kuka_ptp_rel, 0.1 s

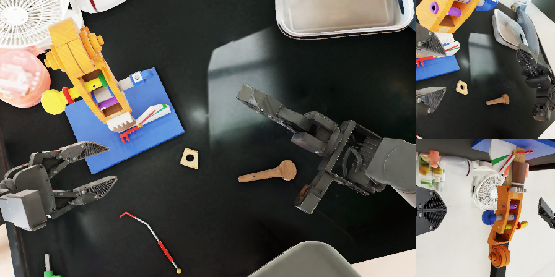R joints -14 -77 81 -130 45 38 -46, 351 -153 171, 82 56 12, -15 1 99, 1. L joints -11 57 -23 -115 12 -3 -65, 356 110 144, 0 -82 -57, -91 24 -34, 48. Camera 190 1 928, 16 -8 -98, -46 -89 0

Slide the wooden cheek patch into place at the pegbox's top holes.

R: PTP_REL {A1 0.03, A2 -0.04, A3 -0.01, A4 0.03, A5 -0.02, A6 -0.01, A7 -0.09}
R: GRIP(1.6)
L: PTP_REL {A1 -2.80, A2 -0.82, A3 -2.80, A4 -2.75, A5 -2.97, A6 5.35, A7 -1.82}
L: GRIP(49.9)
